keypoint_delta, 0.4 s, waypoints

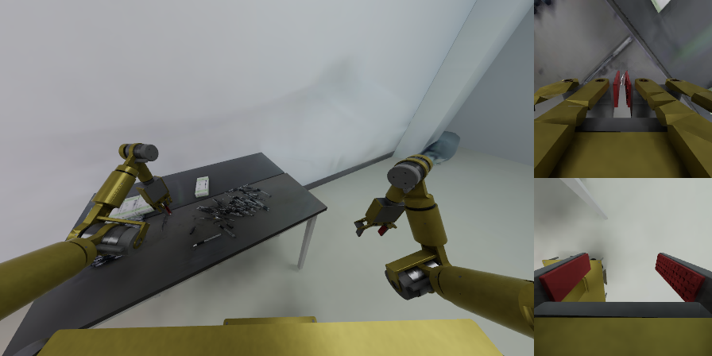R 420 582 362, 1 100 1, 100 -1 2, 83. L -526 597 511, 0 100 0, 31 0 95, 8. Base. Camera 637, -1 60 80, 100 2 0

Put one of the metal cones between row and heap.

R500500500 L501520501499500493502500502 B500500500
